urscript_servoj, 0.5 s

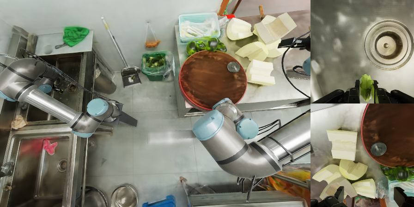R joints 44 -127 110 -95 -70 -42, 375 -512 430, 50 -1 -87, 0 100 -1, 87. L joints 155 -35 92 -147 -90 -107, 163 1107 -182, 0 0 -100, -14 -99 0, 24. Camera -118 3 980, 24 11 -96, 16 -99 -7
servoj([0.7698, -2.2173, 1.9131, -1.6529, -1.2149, -0.7332]) # right
rq_move(1) # right
servoj([2.7005, -0.6116, 1.5976, -2.5573, -1.5714, -1.8718]) # left
rq_move(186) # left

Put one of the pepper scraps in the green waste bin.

servoj([2.7006, -0.6212, 1.6001, -2.5526, -1.5714, -1.8716]) # left
rq_move(255) # left
